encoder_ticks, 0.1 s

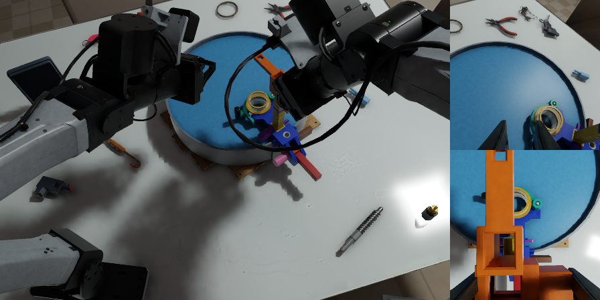R joints 42 94 85 -51 0 -2, 303 -26 204, 36 33 -87, 69 -73 1, 60. L joints -24 69 45 -7 7 -13, 340 130 207, 73 -45 -52, -37 -89 25, 20. Camera -88 -1 737, 46 12 -88, 13 -99 -7
2525,3116,3010,1463,2044,2029,60,1777,2835,2557,1967,2125,1902,20

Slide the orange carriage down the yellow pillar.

2524,3115,3010,1457,2040,2032,46,1735,2802,2417,2123,2163,1746,20
